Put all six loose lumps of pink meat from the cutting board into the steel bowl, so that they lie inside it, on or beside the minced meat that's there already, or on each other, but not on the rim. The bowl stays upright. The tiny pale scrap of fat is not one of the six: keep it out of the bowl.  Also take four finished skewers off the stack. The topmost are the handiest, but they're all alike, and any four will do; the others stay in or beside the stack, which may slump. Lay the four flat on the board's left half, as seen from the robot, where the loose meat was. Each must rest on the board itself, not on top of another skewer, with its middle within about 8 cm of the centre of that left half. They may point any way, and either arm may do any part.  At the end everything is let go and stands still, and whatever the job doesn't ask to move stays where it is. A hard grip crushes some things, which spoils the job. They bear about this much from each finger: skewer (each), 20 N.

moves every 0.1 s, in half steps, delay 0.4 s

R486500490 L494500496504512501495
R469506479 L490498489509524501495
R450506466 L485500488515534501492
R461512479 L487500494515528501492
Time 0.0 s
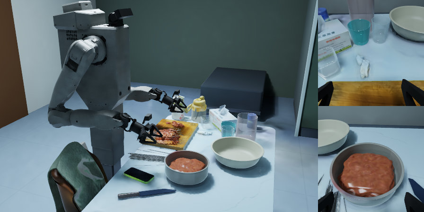C521 R508688618588534468466498406089e360679677 L549692740587539470466502406089e397679787

R456510477 L485500493515530501492
R473508488 L487498492513526500492
R461504471 L484500491515530499492
R471510483 L487500494513526500492
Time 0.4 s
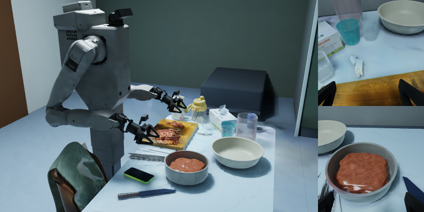C521 R502687613588534467466498406089e356678676 L547693738581541459452508413080e401678797

R458510476 L485500493515532501492
R471508484 L487500494515528499492
R460508476 L487500492516532499492
R471508483 L490500497515528499492
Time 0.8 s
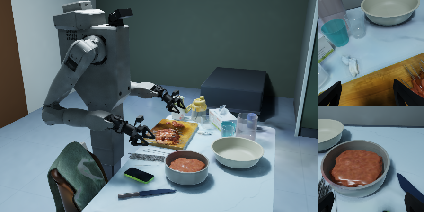C521 R497687610589534468466499406089e352675675 L544693737572546448436515424066e407674810

R457510474 L489500493516532499492
R471508484 L492498496514526497494
R471508484 L488500496516532499500
R485508493 L491502499515526499500
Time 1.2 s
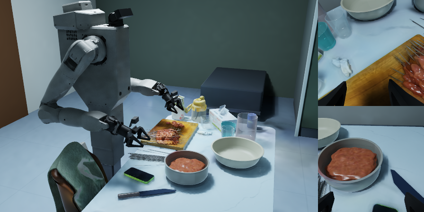C521 R491687606588534468466499406089e347673675 L541694735560552439422521441053e414670823

R482506489 L489502499516532499500
R484506491 L494500500514528497500
R488508496e501498516 L489502499516534497500
R496508499e506502519 L494502502514526497500
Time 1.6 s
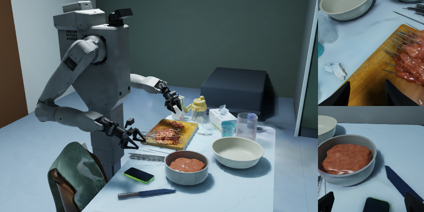C521 R486688603588534468466498406089e343670674 L538694734547558433412526460046e424664834

R496506499 L488504502520536497500
R497506499 L487504505523544494500
R497506497 L492500507518534496500
R497506499 L500498513521536493500
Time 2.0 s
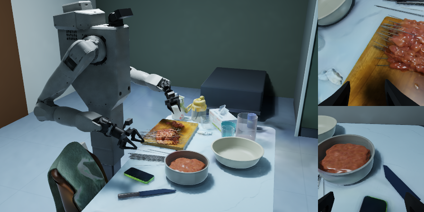C521 R484687601588534468467498406089e343670674 L535695734533564431406529483046e435658843

L489506512525546492500
L482508517529556492500
Re509504514 L499502528530554488500
Re509504514 L503500528526554485500
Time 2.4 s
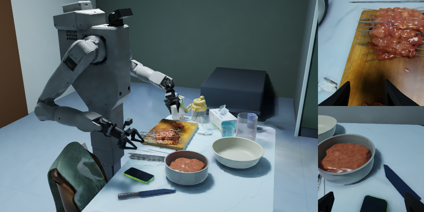C521 R484688602588534468467498406089e343670676 L532697735516572433406532511046e448649850

L500502532526554485500
L498506537526554485500
L497508541526552483500
L500508542525552481500
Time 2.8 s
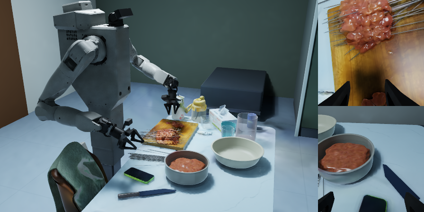C521 R484688601588534468466498406089e343670677 L527700738497584446420530551046e462641853

L496510544525554481500
L494510538526554483500
L493512536524554483500
L495516534521554482500
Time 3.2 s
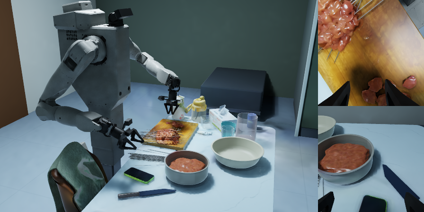C521 R484688601588534467466498406089e344670678 L524703746488593466449524583046e470636854

L496526533519552483500
L496536533518552483500
L498532518511540488500
L499524509504526492500
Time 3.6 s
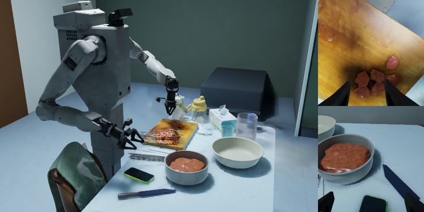C521 R484688601588534467466498406089e344670678 L522707755490599487489512599046e473633854

L503512501501510496500
L503504501
hold
hold
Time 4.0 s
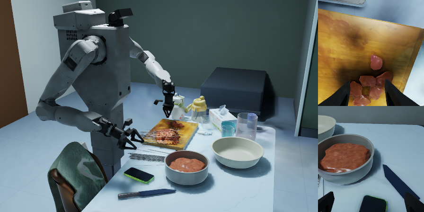C521 R484688601588534467466498406089e344670678 L521714761498600499522501597046e473633855

hold
L502504499
L501510502
L501514504500496500500
L501516504
L499516503498496501500
L501516502500496500500e506494500
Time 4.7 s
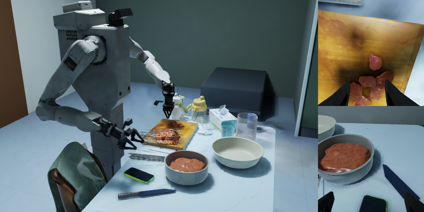C521 R484688601588534467466498406089e344670678 L522715762500600500525500597046e473633855

L499516503e508494499
L507512502499496498500
L516506505499494496500
L508510506
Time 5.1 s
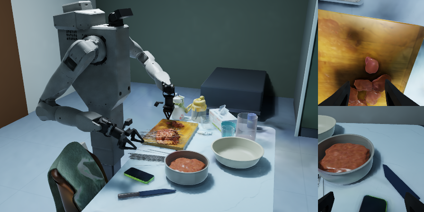C521 R484688601588534467466498406089e344670678 L521718763499600500523500597046e472633855

L501514504500496500500
L502514506
L503516503500496500500
L503516503
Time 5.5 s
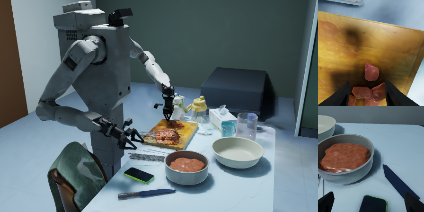C521 R484688601588534467466498406089e344670678 L521721763499600500520500598046e473633854

L500510500e504498501
L497510497
L501512497
L512510498
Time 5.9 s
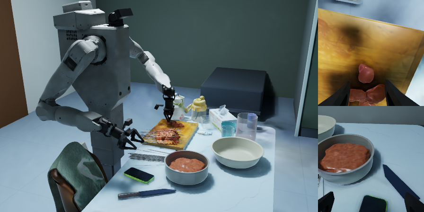C521 R484688601588534467466498406089e344670678 L522723765500600501518499598046e472633854

L508512497
L502514493
L502516493
L501516496
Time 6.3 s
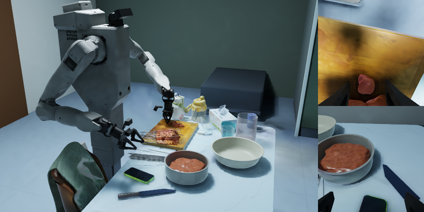C521 R484688601588534467466498406089e344670678 L521726766499600501518499598046e472634854

L500500500
L500500500500500500500
hold
hold
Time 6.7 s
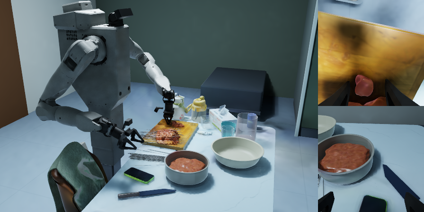C521 R484688601588534467466498406089e344670678 L522728766499600501518499598045e472635853

L499500498
L500498500
L500498500500500500495
L497498499500500500495
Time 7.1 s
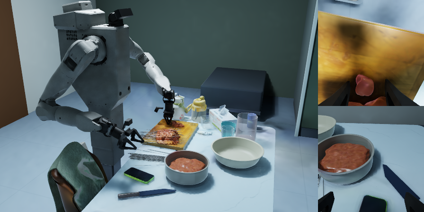C521 R484688601588534467466498406089e344670678 L522728765499600501518499598045e472635853

L497500499500500500492
L499500498500500500492
L500498500500500500492
L500498500500500500492
L500498500500500500492
L502500499500500500492
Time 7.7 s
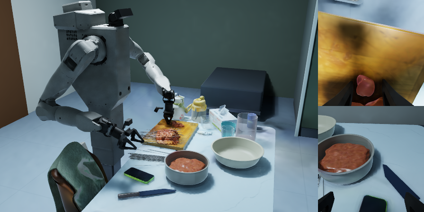C521 R484688601588534467466498406089e344670678 L522728765499600500518500598035e472635853

L502500499500500500492
L499500498500500500492
L500500500500500500495
L500500500500500500495
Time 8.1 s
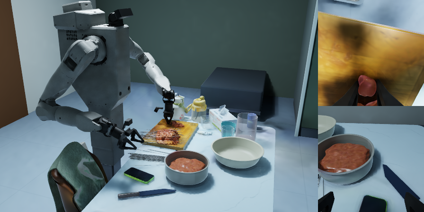C521 R484688601588534467466498406089e344670678 L522728765499600500518500598023e472635853

L500456500500500500506
L500414500
L506430500
L515472506
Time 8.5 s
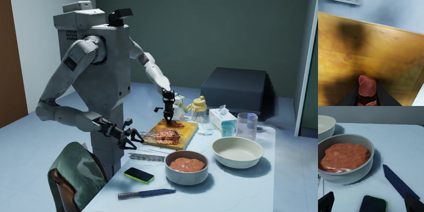C521 R484688601588534467466498406089e344670678 L522728765499600500518500598021e472635854

L502502506
L493506498
L497502497
L499502498
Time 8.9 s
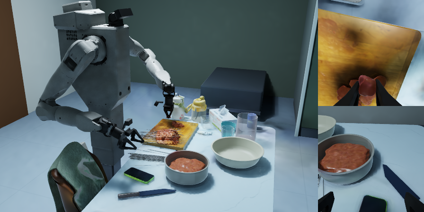C521 R484688601588534467466498406089e344670678 L522716765500600500518500598021e474629856

hold
hold
hold
hold
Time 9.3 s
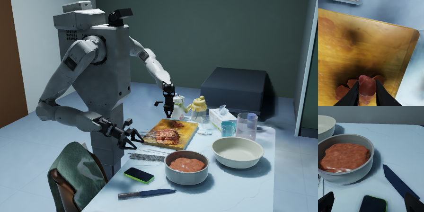C521 R484688601588534467466498406089e344670678 L522717765500600501518499598021e474629856

L503488484499496503500
L504476467498490505500
L508450425494478508500
L519428394492470509500
L522424359487470511500
L520436349487470511500
L520454343489468512500e564586383
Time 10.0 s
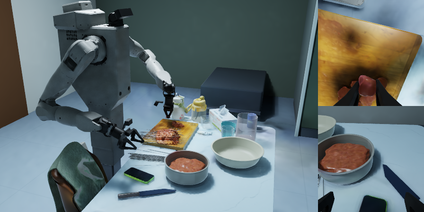C521 R484688601588534467466498406089e344670678 L521715763495600502511499599021e475632854

L520468330490466514500e573578369
L524474316490466514500e579572354
L530478304490466514500e581564341
L527482296490466514500e579554336
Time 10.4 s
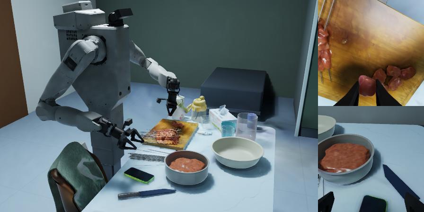C521 R484688601588534467466498406089e344670678 L524704741489599495491504600021e481647840

L526486292490464514500e575542330
L525486289490464514500e570532328
L526486286490464514500e565524326
L526486286490464514500e556514324
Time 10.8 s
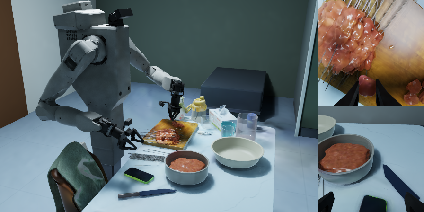C521 R484688601588534467466498406089e344670678 L527702716482598488472506596021e491657820

L526486286491464516500e547508323
L524488287491464516500e538502320
L523488285491462516500e529496319
L521488284491462516500e517492315
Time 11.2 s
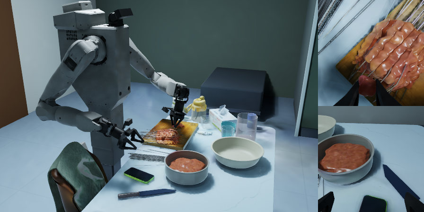C521 R484688601588534467466498406089e344670678 L530702688477596481453506588021e500663797

L520488282491462516500e507486310
L518490280491462516500e496480305
L518492276491462516500e486472298
L515502279493464515500e477464297
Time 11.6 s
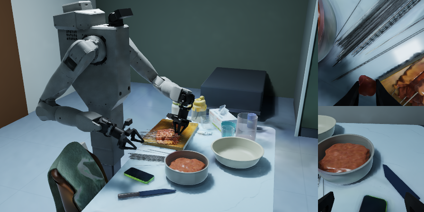C521 R484688601588534467466498406089e344670678 L534702659474593472437505577021e506664774

L514514282493466515500e469452293
L512540308494472513500e467448311
L507562335497480510500e464444326
L500566377498488507500e471452366
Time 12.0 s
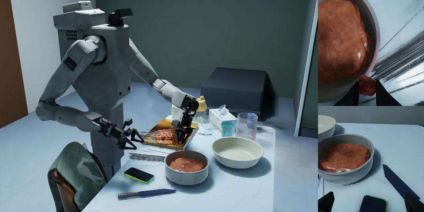C521 R484688601588534467466498406089e344670678 L537703633473590464424503565021e506662750

L496558415499494504500e478462404
L495530453501498502514e488476447
L497502484500500500514
L506492500497500499509
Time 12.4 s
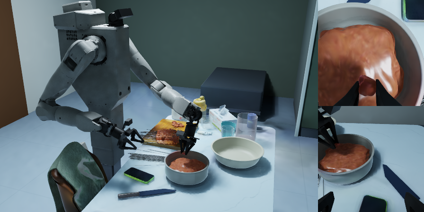C521 R484688601588534467466498406089e344670678 L540709610474587459416501555021e502658729

L513496506
L508500506
L505498502
hold
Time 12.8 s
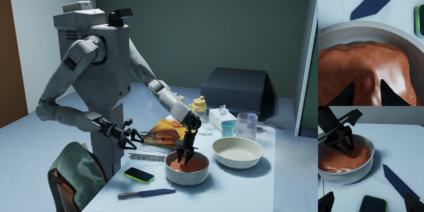C521 R484688601588534467466498406089e344670678 L538715601473587458416499554034e499654717

hold
hold
hold
hold
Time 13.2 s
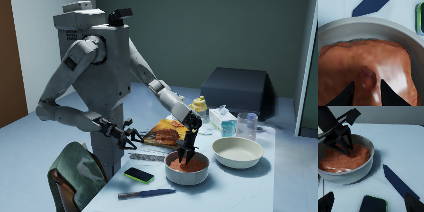C521 R484688601588534467466498406089e344670678 L539715602473587458416500553034e500654718

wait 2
L499484509
L500470519
L499450558502500499519
L500438591506500498519
L498458630509500495510e541528638
L503480651510500492500e535526651
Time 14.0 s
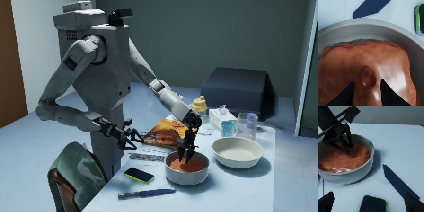C521 R484688601588534467466498406089e344670678 L539712602473586457416501554034e501654721

L494500667513502494500e525526659
L490506681514502493500e517522667
L488508688516504490500e513514673
L488506694516504490500e508504677
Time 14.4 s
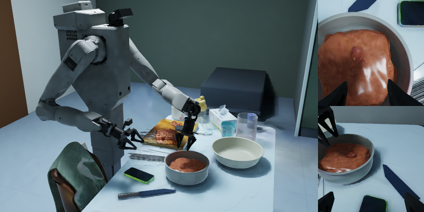C521 R484688601588534467466498406089e344670678 L539700616475588459416502554052e506658737

L487506703516504490500e503496683
L487508709518504490500e497486689
L485508716518504490500e492476693
L483508722520504489500e487466697
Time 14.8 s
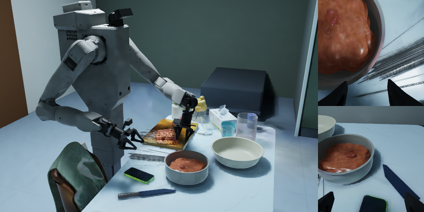C521 R484688601588534467466498406089e344670678 L538699640478591465417502556052e509661760

L483506728520502489500e480454699
L483506734520504489500e471444705
L481504739521504488500e463432705
L481504747521504488500e453420708
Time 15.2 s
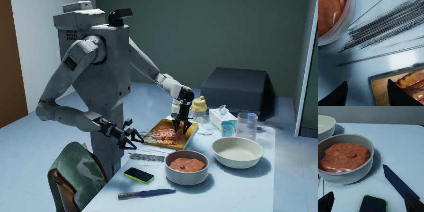C521 R484688601588534467466498406089e344670678 L537699665482594471418502558052e510659782

L479506753521504487500e445410709
L478508757521504487500e433398707
L480520756523506486500e425392701
L478532757523506486500e418388691
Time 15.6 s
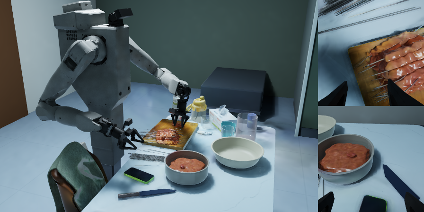C521 R484688601588534467466498406089e344670678 L536700690486596478419502559052e507654804

L476552751523506486500e414390675
L476568743525506487500e412392657
L475580724523506488500e419404634
L478586700523506488500e427418608
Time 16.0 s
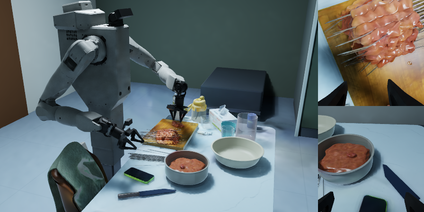C521 R484688601588534467466498406089e344670678 L535701715491598484420502560052e501646824

L481574654518504492500e446438576
L483554605514502497500e465462546
L488526546506500500500
L498506501
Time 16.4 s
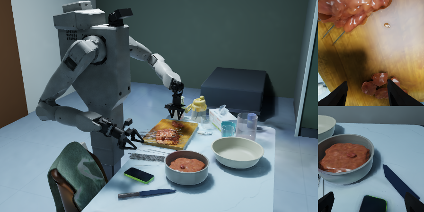C521 R484688601588534467466498406089e344670678 L533709741497600493422502562052e493635842

L502498493
L499502496
L499502496
hold
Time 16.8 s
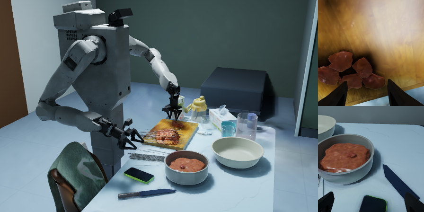C521 R484688601588534467466498406089e344670678 L530718760499600501422499563052e486628851

hold
hold
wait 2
L506500498500514500509
L511500496500528500509
